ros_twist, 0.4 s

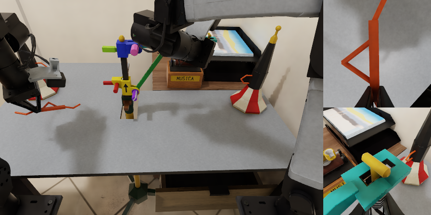R 339 -141 226, 70 -57 -44, -64 -77 -2, 15. L 231 313 111, 9 -6 -99, -85 -52 -5, 8. Camera -166 -14 465, 75 -2 -66, -1 -100 3

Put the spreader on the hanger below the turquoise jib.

right_twist: {linear: {x: -0.001, y: -0.002, z: -0.001}, angular: {x: 0.00, y: 0.00, z: 0.00}}
right_gripper: {position: 0.000}
left_twist: {linear: {x: 0.000, y: 0.000, z: 0.000}, angular: {x: 0.00, y: 0.00, z: 0.00}}
left_gripper: {position: 0.000}
